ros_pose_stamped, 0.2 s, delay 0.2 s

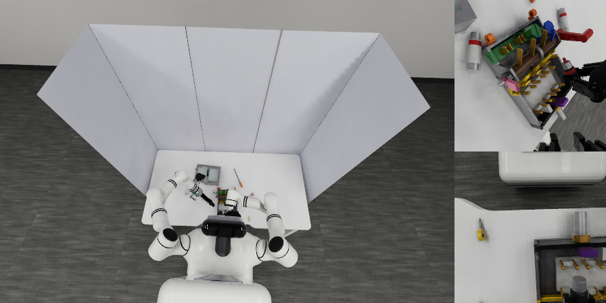R 308 -29 87, 18 0 -98, -4 100 -1, 20. L 289 99 140, -27 -56 -79, -43 -66 61, 26. Camera -82 -11 1504, 50 2 -87, 6 -100 1
right_pose: {position: {x: 0.3080, y: -0.0291, z: 0.0865}, orientation: {x: -0.023, y: 0.996, z: -0.002, w: 0.089}}
right_gripper: {position: 0.0197}
left_pose: {position: {x: 0.2889, y: 0.0987, z: 0.1398}, orientation: {x: 0.909, y: -0.258, z: -0.056, w: 0.322}}
left_gripper: {position: 0.0257}

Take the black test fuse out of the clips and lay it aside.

right_pose: {position: {x: 0.3046, y: -0.0717, z: 0.0826}, orientation: {x: -0.023, y: 0.996, z: -0.003, w: 0.087}}
right_gripper: {position: 0.0091}
left_pose: {position: {x: 0.2888, y: 0.0989, z: 0.1396}, orientation: {x: 0.909, y: -0.258, z: -0.057, w: 0.322}}
left_gripper: {position: 0.0247}
